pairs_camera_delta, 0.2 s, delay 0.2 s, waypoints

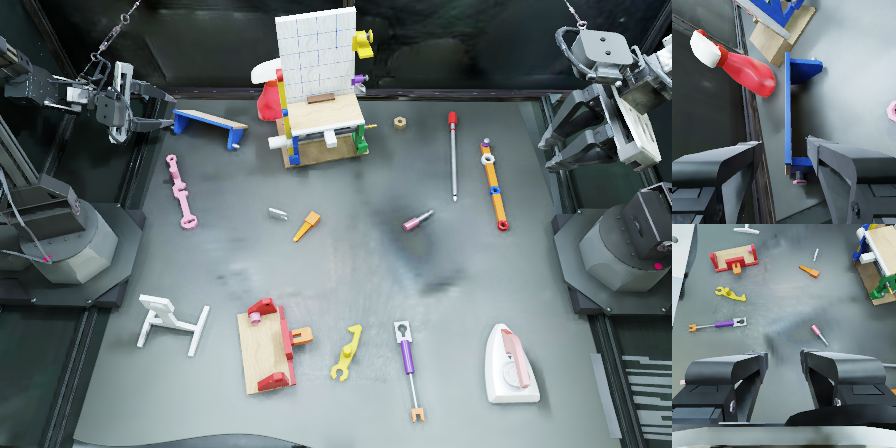R 272 -89 640, -60 42 68, 3 -84 54, 25. L -338 -231 1027, 86 5 52, -23 93 29, 35. Camera 810, -1 -54 -84

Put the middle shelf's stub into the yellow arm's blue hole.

R: position x=-1 y=+1 z=+1 rotation rx=-0.1 ry=+0.5 rz=-0.6 grip=+1 | L: position x=+6 y=+1 z=+4 rotation rx=-0.2 ry=+0.1 rz=+0.0 grip=+1
